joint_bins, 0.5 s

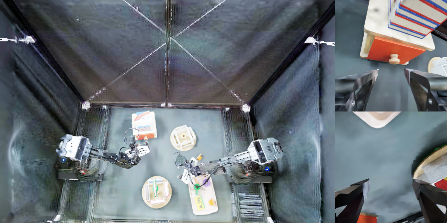R joints 11 -2 41 -23 23 62, -47 -93 85, 6 48 -87, -86 47 21, 61. L joints -6 5 44 65 55 -161, 125 146 81, 73 -19 -66, 13 -90 41, 46. Camera -224 9 1256, 44 -1 -90, 1 -100 2

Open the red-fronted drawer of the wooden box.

128 128 128 128 128 128 255 128 128 128 128 128 128 190
